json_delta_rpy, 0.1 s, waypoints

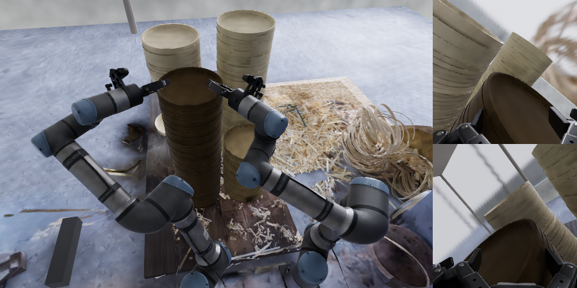R 537 78 788, 87 48 -5, 35 -71 -61, 88. L 568 269 787, 60 -79 -15, -58 -55 60, 88. Camera -244 202 1320, 67 -11 -74, -16 -99 0

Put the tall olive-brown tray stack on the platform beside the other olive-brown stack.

{"right": {"position": {"x": -1.7, "y": 2.3, "z": -8.0}, "rotation": {"roll": 0.2, "pitch": 0.0, "yaw": 0.6}}, "left": {"position": {"x": -2.6, "y": -3.6, "z": -6.0}, "rotation": {"roll": 0.3, "pitch": -0.3, "yaw": -0.1}}}
